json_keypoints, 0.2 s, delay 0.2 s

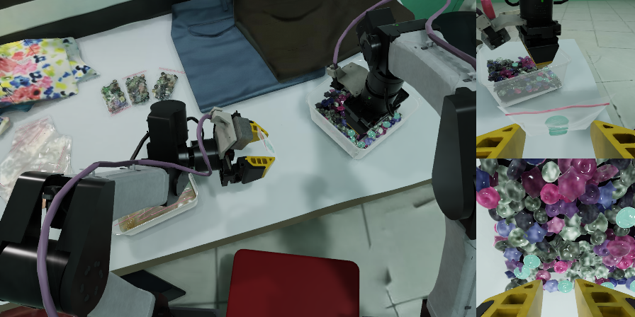R 403 -152 55, 5 5 -100, 64 -77 0, 24. L 310 43 123, 25 -94 -25, -96 -26 2, 48. Camera -4 -2 745, 42 13 -90, 5 -99 -12
{"right": {"points": [396.7, -157.5, 175.0, 388.8, -135.0, 55.4, 416.8, -168.6, 55.2]}, "left": {"points": [280.0, 155.5, 152.5, 277.0, 34.3, 123.2, 342.9, 52.2, 122.0]}}

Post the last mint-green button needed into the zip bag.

{"right": {"points": [406.3, -154.9, 165.8, 383.5, -145.2, 46.4, 411.2, -178.5, 46.2]}, "left": {"points": [280.0, 155.5, 152.4, 279.1, 34.8, 123.1, 340.8, 51.6, 121.9]}}
